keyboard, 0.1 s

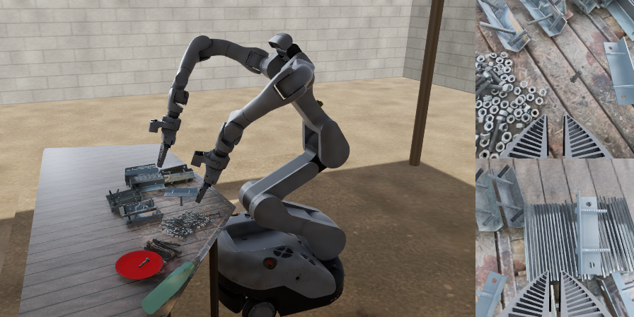R -372 747 1970, -29 95 -9, -29 0 96, 12. L -162 793 1686, -39 90 18, 9 -16 98, 22. Base. Camera 854, 0 34 94, 100 0 0

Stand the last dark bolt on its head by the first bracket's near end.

R> d2 f2 w4 L> d5 f2 s1 q1 l3 z2
